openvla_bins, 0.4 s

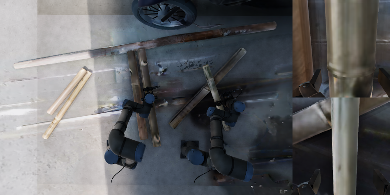R 643 20 1648, -6 -16 99, 92 -38 0, 80. L 26 7 1746, -1 -1 100, 99 -16 0, 86. Camera 1801, 0 1 -100

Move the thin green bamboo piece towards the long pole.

126 122 174 128 128 128 233 94 125 73 129 130 138 249
